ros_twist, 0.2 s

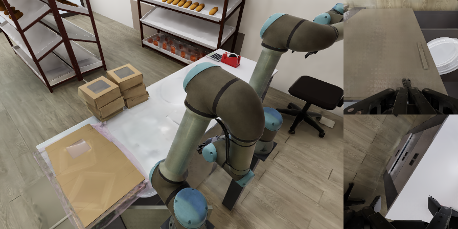R 113 -891 689, 31 -6 -95, 83 50 24, 87. L 243 -69 348, 64 -1 -77, 0 100 0, 1. Camera -142 542 1275, 51 -52 -68, -71 -70 0

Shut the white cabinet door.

right_twist: {linear: {x: 0.000, y: 0.000, z: 0.000}, angular: {x: 0.00, y: 0.00, z: 0.00}}
right_gripper: {position: 0.088}
left_twist: {linear: {x: -0.121, y: 0.017, z: 0.135}, angular: {x: 0.05, y: 0.00, z: 0.03}}
left_gripper: {position: 0.000}
